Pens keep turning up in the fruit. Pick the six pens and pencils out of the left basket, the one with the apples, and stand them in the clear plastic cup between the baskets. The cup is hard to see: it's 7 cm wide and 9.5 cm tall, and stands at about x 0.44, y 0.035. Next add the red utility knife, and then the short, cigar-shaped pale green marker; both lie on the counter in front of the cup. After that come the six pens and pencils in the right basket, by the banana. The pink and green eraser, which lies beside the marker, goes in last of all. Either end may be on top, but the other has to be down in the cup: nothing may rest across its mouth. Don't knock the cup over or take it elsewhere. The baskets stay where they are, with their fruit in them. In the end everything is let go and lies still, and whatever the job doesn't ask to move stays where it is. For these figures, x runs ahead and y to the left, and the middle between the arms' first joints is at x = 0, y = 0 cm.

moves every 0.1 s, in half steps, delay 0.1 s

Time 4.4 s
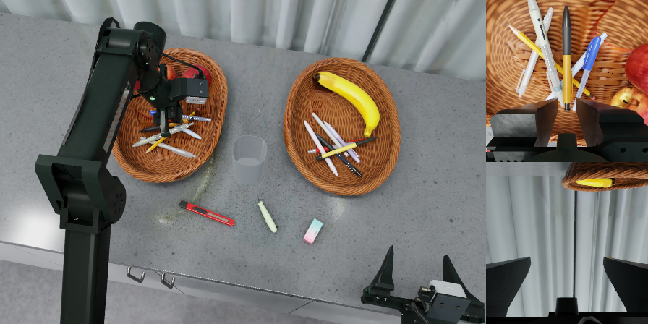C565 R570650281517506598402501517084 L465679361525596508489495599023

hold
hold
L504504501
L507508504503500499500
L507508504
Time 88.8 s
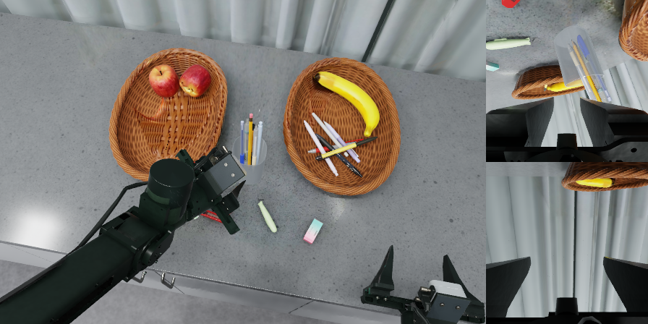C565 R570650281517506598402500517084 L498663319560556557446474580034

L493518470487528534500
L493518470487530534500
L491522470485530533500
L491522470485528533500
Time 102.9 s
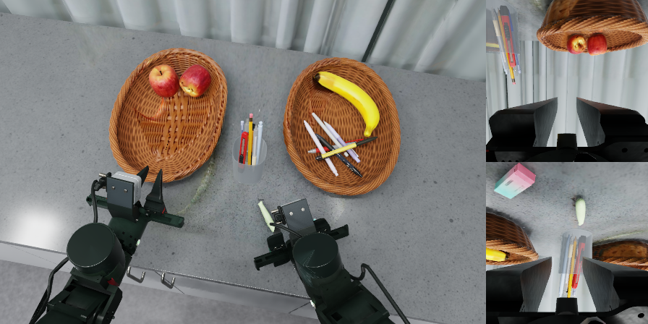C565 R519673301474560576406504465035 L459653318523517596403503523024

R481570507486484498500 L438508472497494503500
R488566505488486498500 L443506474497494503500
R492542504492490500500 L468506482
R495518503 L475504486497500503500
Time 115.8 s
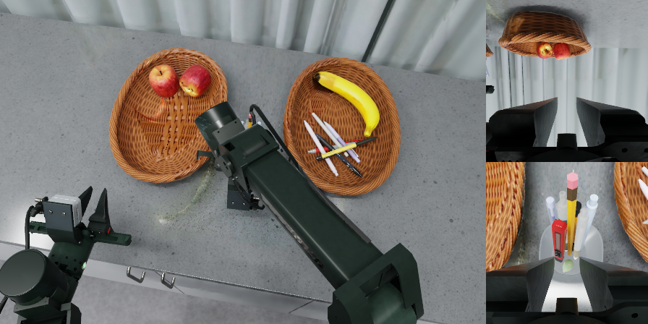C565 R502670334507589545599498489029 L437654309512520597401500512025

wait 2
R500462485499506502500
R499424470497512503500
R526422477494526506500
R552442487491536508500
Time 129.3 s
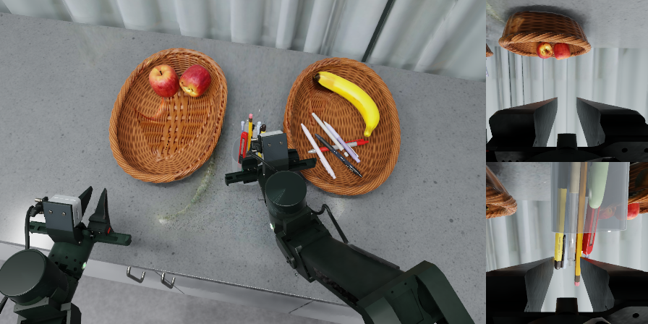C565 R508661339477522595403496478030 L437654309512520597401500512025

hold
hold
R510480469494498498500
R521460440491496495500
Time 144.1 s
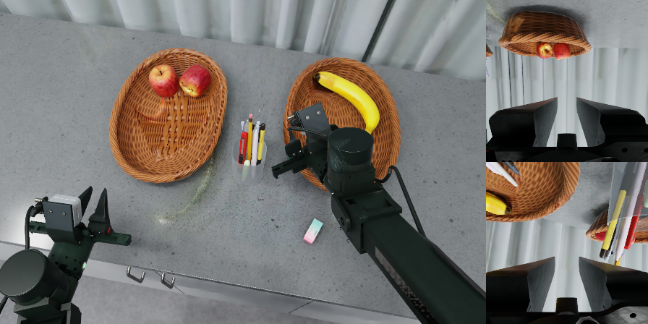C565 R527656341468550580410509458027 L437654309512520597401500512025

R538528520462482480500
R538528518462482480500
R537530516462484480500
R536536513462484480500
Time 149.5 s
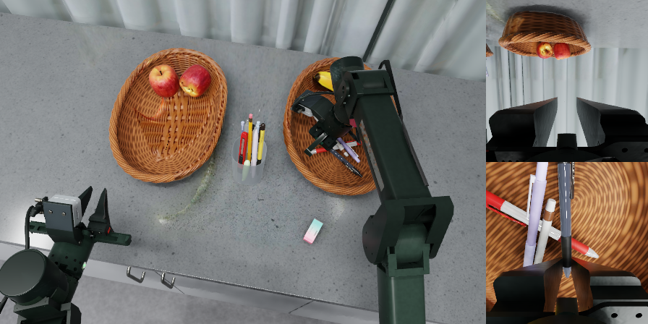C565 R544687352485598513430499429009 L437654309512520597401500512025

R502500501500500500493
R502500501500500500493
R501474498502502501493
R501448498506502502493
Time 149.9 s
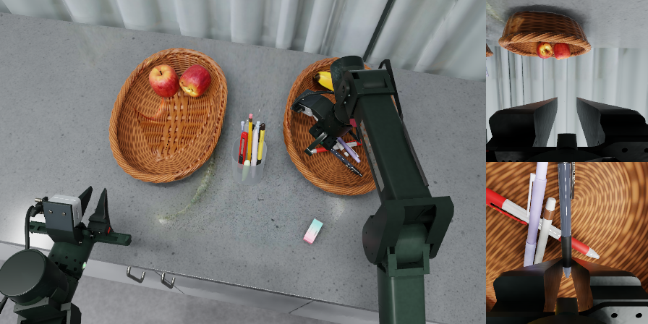C565 R544687352485598514430499429009 L437654309512520597401500512025

R500428500511506506493
R499420502517508512493
R497422501520512515493
R496420505526512519493
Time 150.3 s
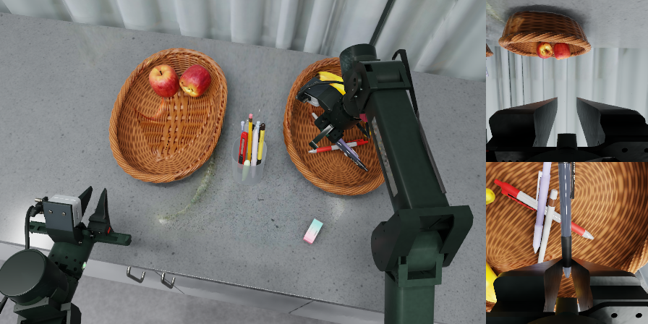C565 R545674351483596521428502431009 L437654309512520597401500512025

R495448509519508512493
R495476509508504507493
R495502503
R496506501
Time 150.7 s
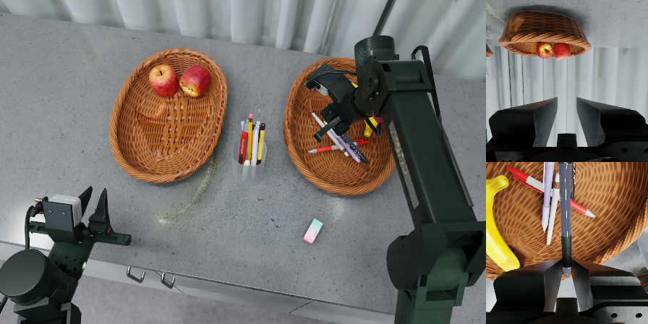C565 R545665352479592532425505434009 L437654309512520597401500512025

R496506501
R496504501
R496502501
R496502499
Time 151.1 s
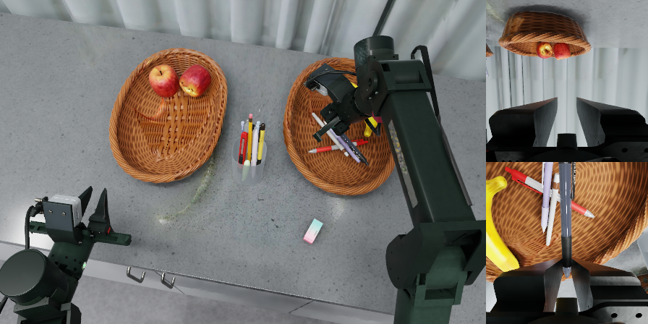C565 R545665352479593531424505435009 L437654309512520597401500512025

hold
hold
hold
hold
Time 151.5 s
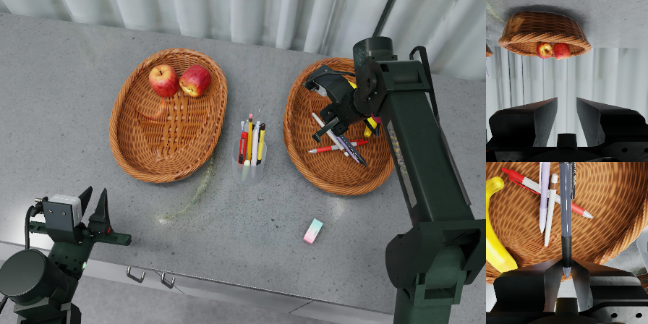C565 R544666352478593531424504435009 L437654309512520597401500512025

R484480491514506509493
R468464482528512517493
R459442485540514521493
R455434490543516522493
R458440487541516521493
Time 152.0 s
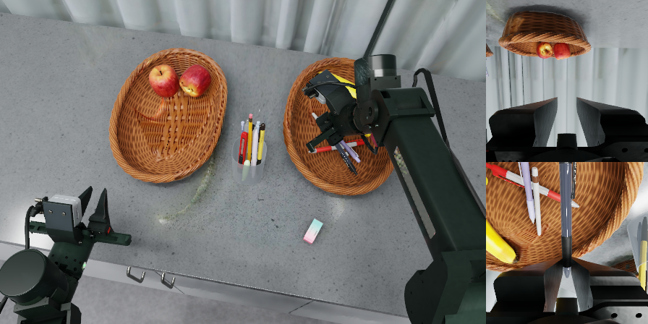C565 R539661347473585545420506441009 L437654309512520597401500512025

R461442485541518523493
R462440486541518523493
R464438487541518521493
R465438485541520521493
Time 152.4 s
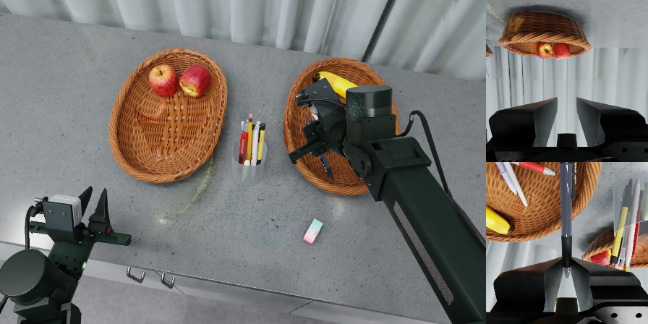C565 R530651341467566568413507451009 L437654309512520597401500512025

R465436485541520521493
R467436483541520521493
R469434484541520523493
R470434482541522523493
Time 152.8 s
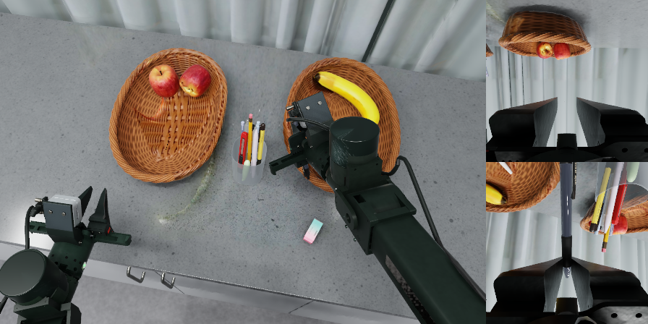C565 R522643336467544584408505461009 L437654309512520597401500512025

R470434482541522523493
R469434486541522523493
R466434489541522523493
R458454512534518519493
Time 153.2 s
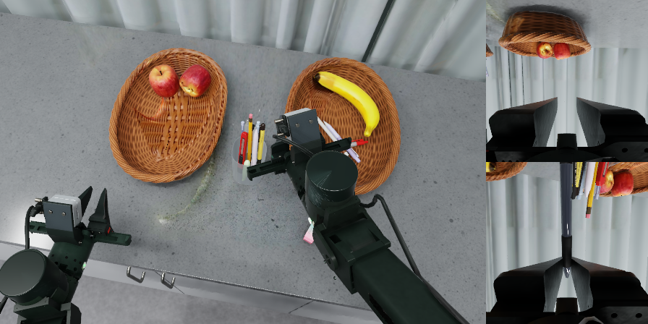C565 R515635333471522593405501470009 L437654309512520597401500512025

R453478536526516517493
R473522533514512509493
R494544519509508505493
R510558507505506504493
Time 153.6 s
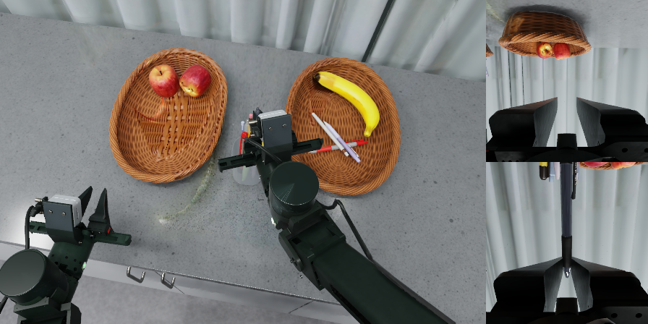C565 R505638337475508597403497475009 L437654309512520597401500512025

R512562502504506501493
R512532502504506501493
R510526501504504501493
R510528501506504502493
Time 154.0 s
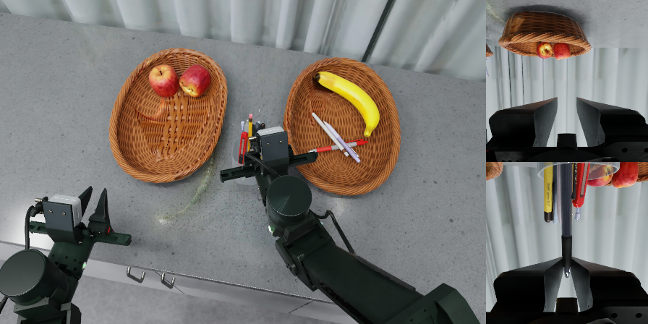C565 R506647337476507597403497476009 L437654309512520597401500512025

R510540501
R510520503
R510512503
R510514501
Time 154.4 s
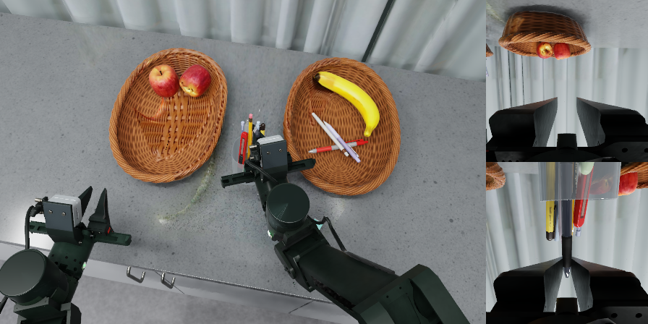C565 R506653337476506597403497476009 L437654309512520597401500512025

R510520501
R510514501
R510512501
R510512501
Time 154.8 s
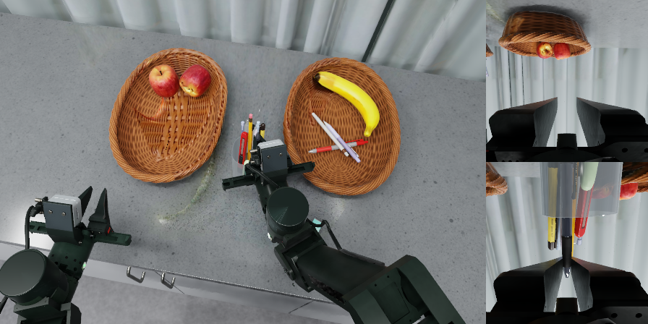C565 R506657337476506597403497476009 L437654309512520597401500512025

R510514503
R508512502
R508506500
R508500500
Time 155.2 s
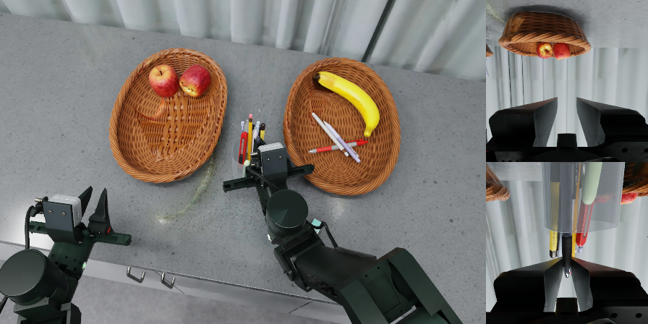C565 R507659337476506597403497476009 L437654309512520597401500512025

R508496500
R508498500
R508498500
R508498502
R506498502
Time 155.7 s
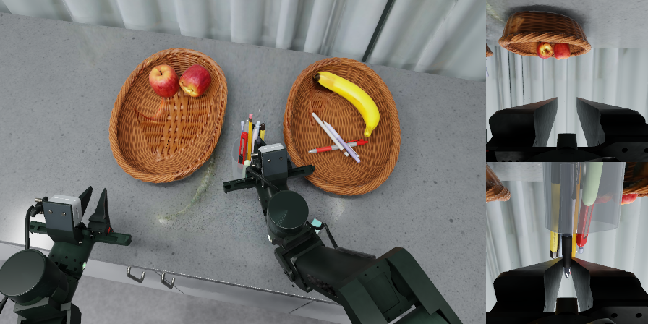C565 R507659337476506597403497476009 L437654309512520597401500512025

R504498501
hold
hold
hold
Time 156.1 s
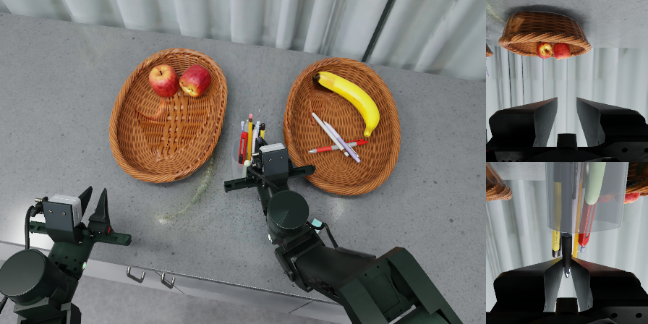C565 R507659337477505597403497477009 L437654309512520597401500512025

hold
R500500500500500500514
R500500500500500500514
R500500500500500500511
hold
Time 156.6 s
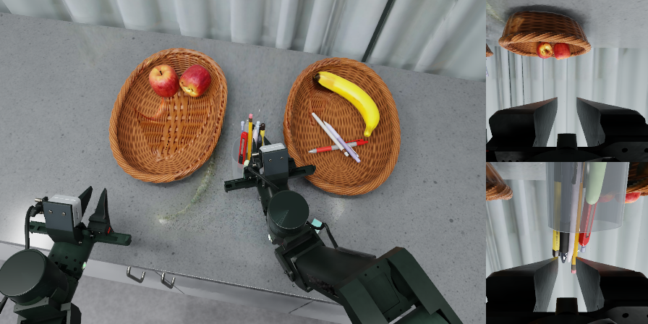C565 R507659337477505597403497477021 L437654309512520597401500512025

hold
hold
hold
R512480468494500498500
R525458434489500494500
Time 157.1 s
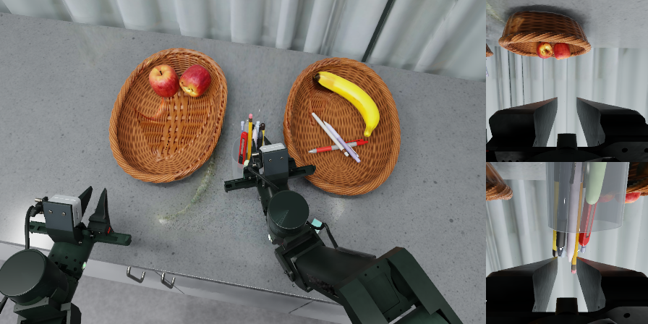C565 R508659336477506597403497477021 L437654309512520597401500512025

R543468463476498488500
R553498504466496481500
R559532533457494476500
R553536538455494475500
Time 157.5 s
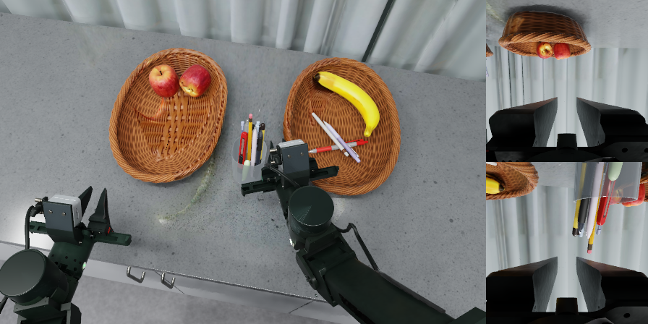C565 R519653334479524595402503478021 L437654309512520597401500512025

R550534541457492476500
R551532539457492478500
R551534539457492478500
R551536537457492478500
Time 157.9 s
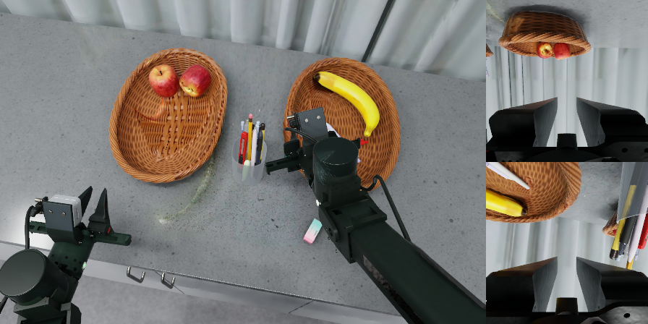C565 R528656342482546587404509475021 L437654309512520597401500512025

R551534537457492478500
R551532537457494478500
R552534535457494478500
R552534533457494478500
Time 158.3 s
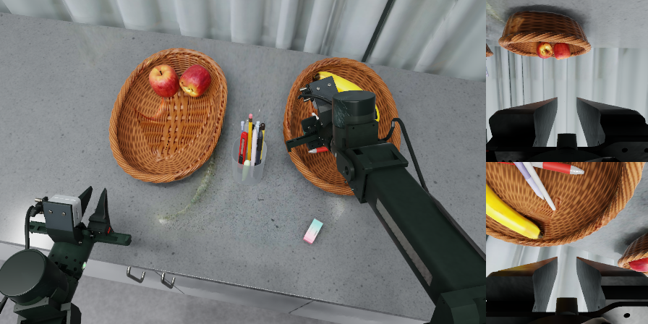C565 R538660352488568572406516470021 L437654309512520597401500512025

R551542531457494478500
R548548528456494480500
R541560517458494480500
R531564508462496482500
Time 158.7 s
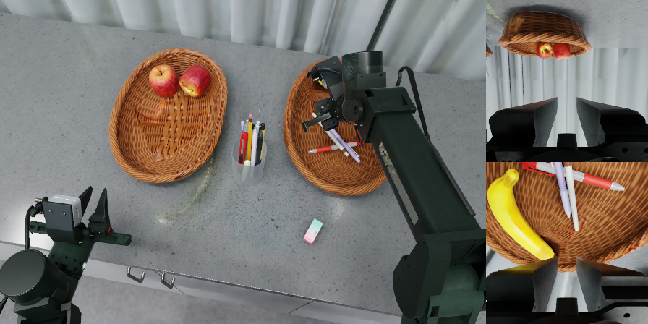C565 R548666360496585553409520463021 L437654309512520597401500512025

R521554500469496486500
R510544495478496491500
R504538493483498493500
R504532495487500494500
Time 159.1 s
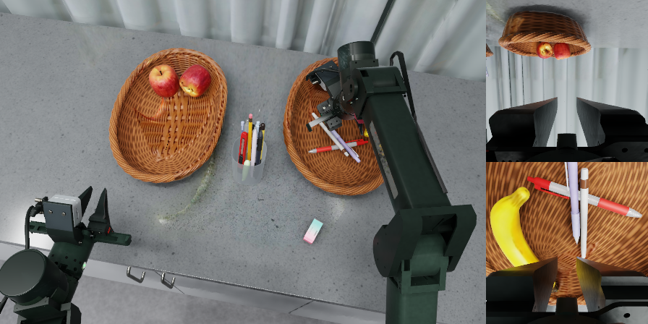C565 R552675362503592539412521457021 L437654309512520597401500512025

R499528496489500494500
R497524495490498497500
R497522495492498498500
R497522495492498498500
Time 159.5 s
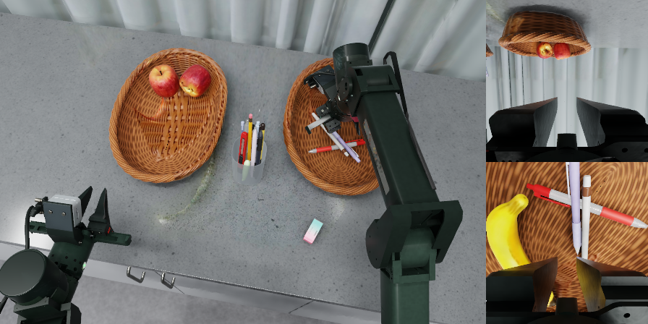C565 R552679362506594534413521456021 L437654309512520597401500512025

R499522497492500498500
R497520497492500498500
R495516494494500500500
R495510494
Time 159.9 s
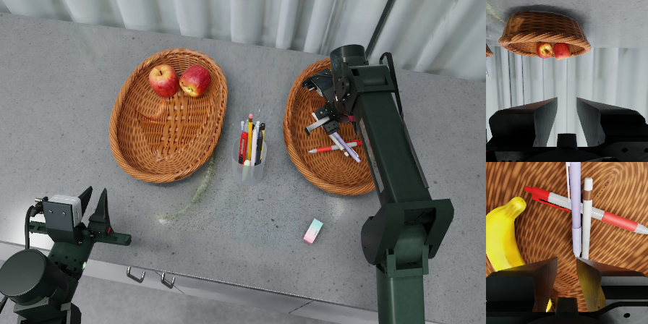C565 R553682362508595531413521455021 L437654309512520597401500512025

R495506496
R497504497
R497506497
R497506497
R497506497
R497502497
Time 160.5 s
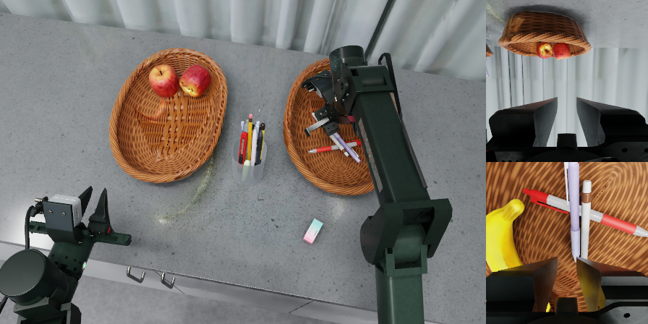C565 R553683362508595530413521455021 L437654309512520597401500512025

hold
hold
hold
hold
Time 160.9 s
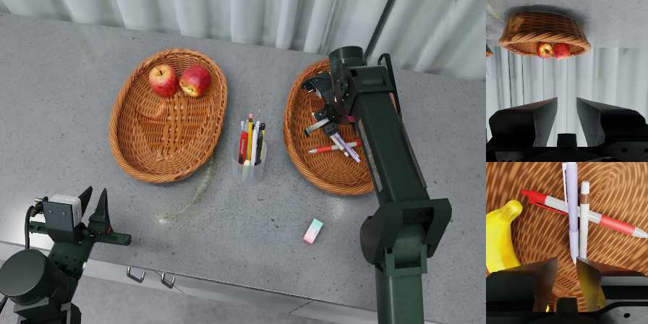C565 R552683362507595529413521455021 L437654309512520597401500512025

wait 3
R500504500
R500510500498500499500
R499512504
R499516502
R500522500
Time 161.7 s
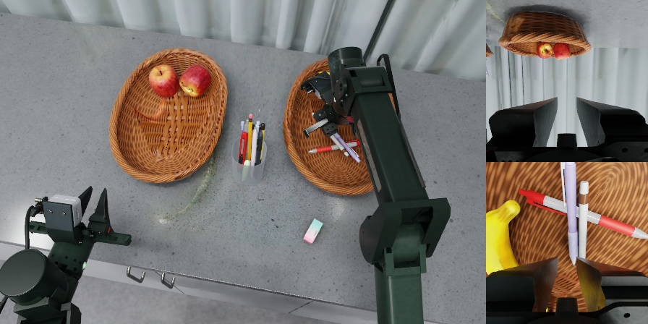C565 R552684362507595529413520455021 L437654309512520597401500512025

R501520503
R501516504
R501516503
R501512504
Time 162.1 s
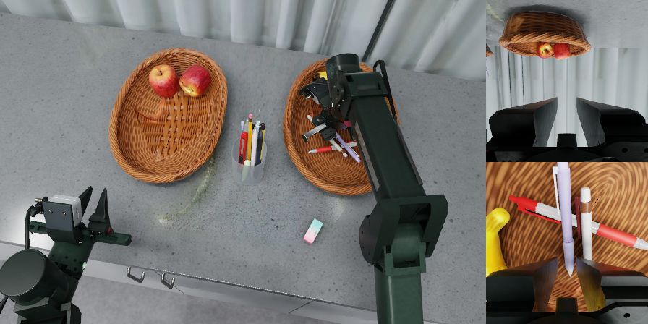C565 R552688361507596528413520454021 L437654309512520597401500512025

R501504504
R501504504
R501504503
R501504503
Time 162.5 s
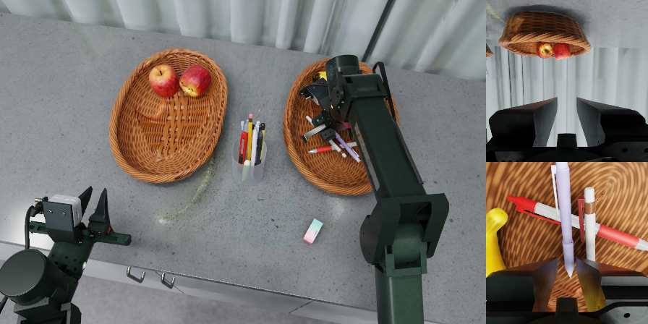C565 R552689361507595529413520454021 L437654309512520597401500512025

R501504503
R501504503
R502504501
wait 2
R500500500
hold
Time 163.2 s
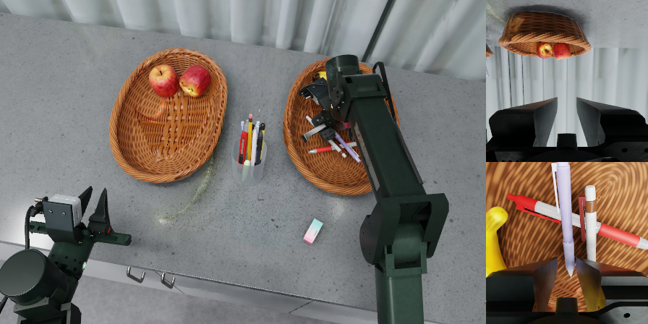C565 R552689362507595529413520455021 L437654309512520597401500512025

hold
hold
hold
R501500498500500500479
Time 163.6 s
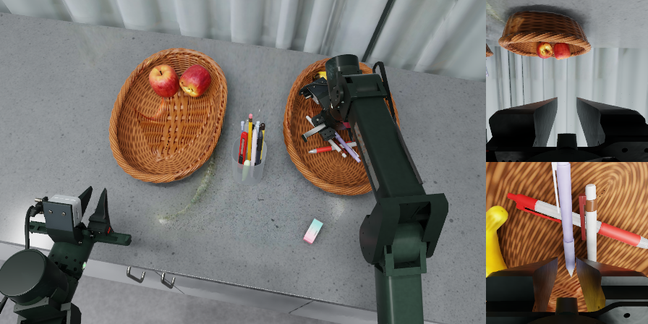C565 R552689362507595529413520455021 L437654309512520597401500512025

R501500498500500500479
R500500500500500500491
R500498500500500500493
R500498500500500500493
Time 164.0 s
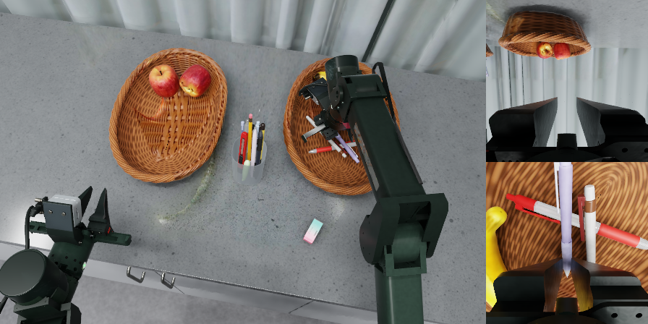C565 R552689362507595529413520455009 L437654309512520597401500512025

R500498500500500500493
R500472500
R500446500502500501493
R500428500513500506493
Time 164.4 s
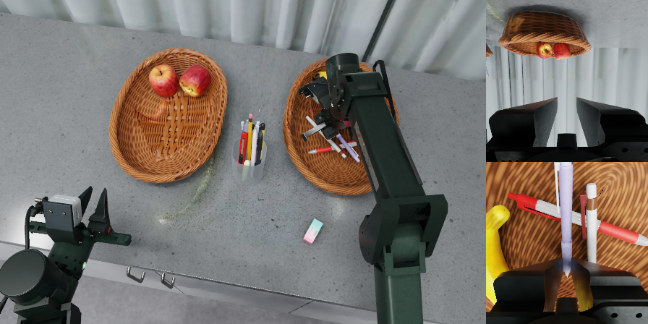C565 R552686362507595529413520455009 L437654309512520597401500512025

R501424498522502511493
R500414508529502515493
R499404516534502517493
R496440511522500511493
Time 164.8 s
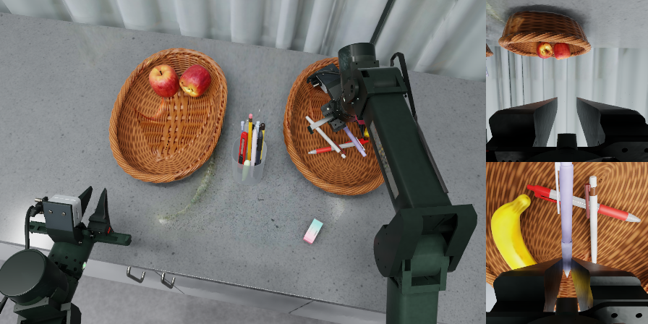C565 R552671361501591541411520458009 L437654309512520597401500512025

R495472509511500506493
R496494505
R497496501
R497496501
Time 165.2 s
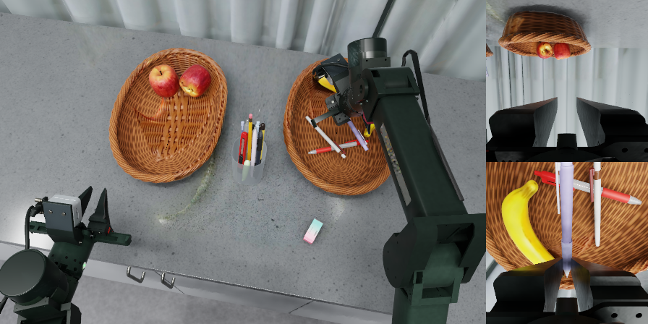C565 R552668362500589545411520460009 L437654309512520597401500512025

R497496503
R497494503
R499494502
R499498502
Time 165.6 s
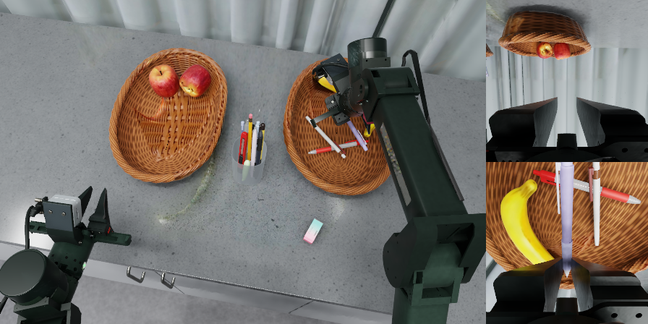C565 R552668362499589545411520459009 L437654309512520597401500512025

hold
hold
R479482487516500509493
R460468475529500515493
R446448477542502520493
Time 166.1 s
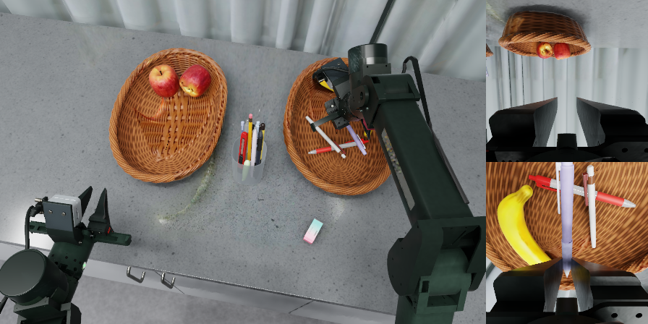C565 R551668359497588548410519461009 L437654309512520597401500512025

R439442481546502521493
R443448480543504522493
R446448479541504521493
R448448477543504522493
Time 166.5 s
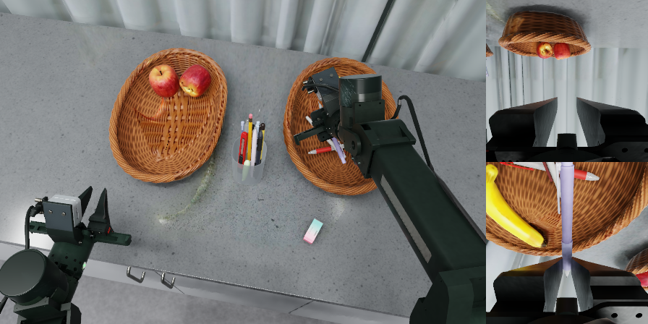C565 R540660353487572568408516466009 L437654309512520597401500512025

R447446475543504522493
R449444476543504522493
R451442476541506521493
R451444474541506521493
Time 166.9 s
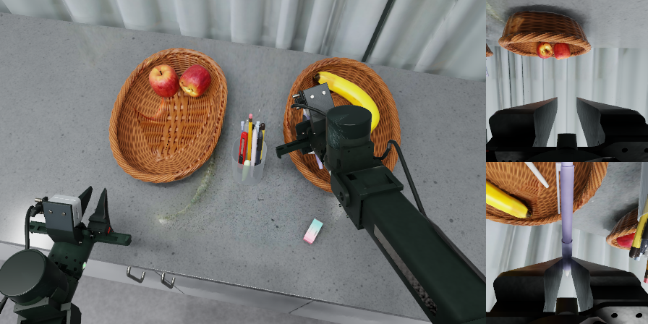C565 R529652346479551584405511470009 L437654309512520597401500512025

R454444473541506521493
R455444471543506522493
R455442469543506522493
R455442469543508522493
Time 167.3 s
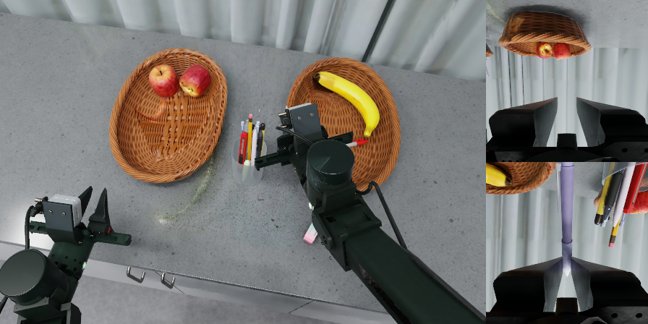C565 R518644339475523594404505473009 L437654309512520597401500512025

R455440469543508522493
R454444473541508523493
R453450477541508523493
R449470503532506518493
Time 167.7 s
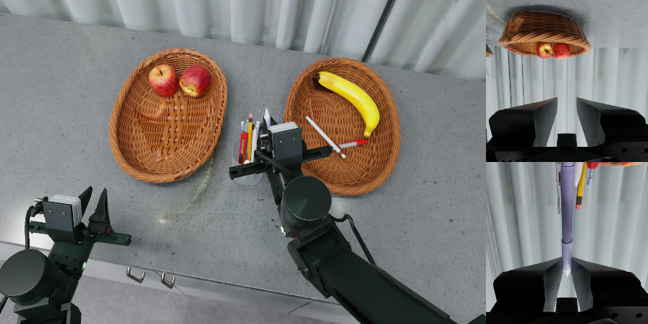C565 R507635334476495597403498476009 L437654309512520597401500512025

R446486525525506514493
R468496523515506507493
R486526510506504502493
R496552507
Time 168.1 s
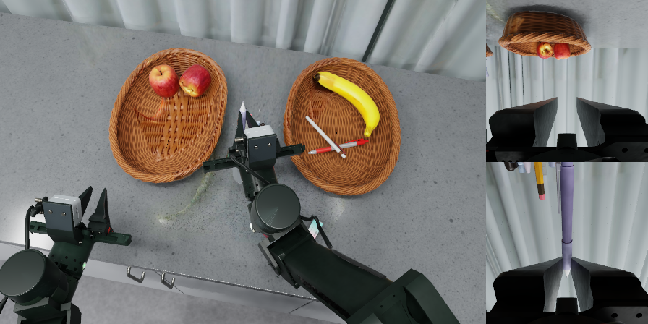C565 R499634337478482596403494476009 L437654309512520597401500512025

R496572505
R497574501
R501562498
R501554496
